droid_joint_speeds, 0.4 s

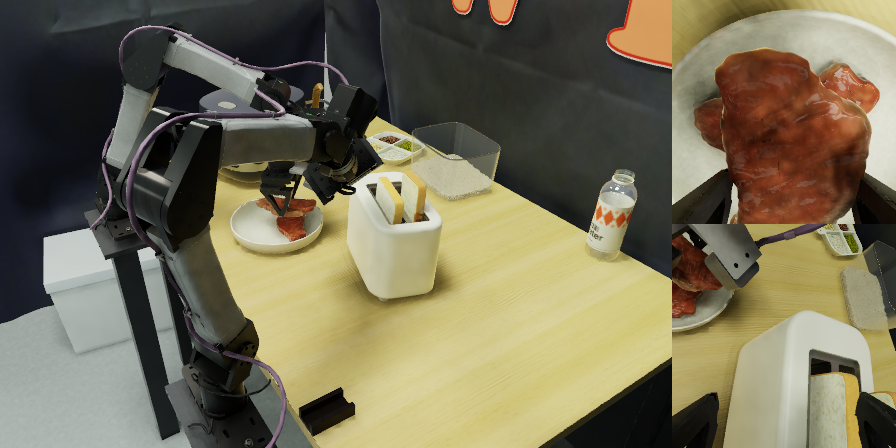R joints 21 78 61 -25 -23 -58, 341 -117 226, 51 60 -62, 84 -20 50, 73. L joints -36 115 89 -61 0 8, 314 85 76, 3 -3 -100, -70 -72 0, 62. Camera -150 -873 697, 44 72 -54, 85 -53 0

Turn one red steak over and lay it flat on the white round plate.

[0.64, -0.35, -0.61, 0.58, 0.72, 0.02, 0.17, -0.02, -0.11, 0.00, -0.15, -0.02, -0.73, 0.36]
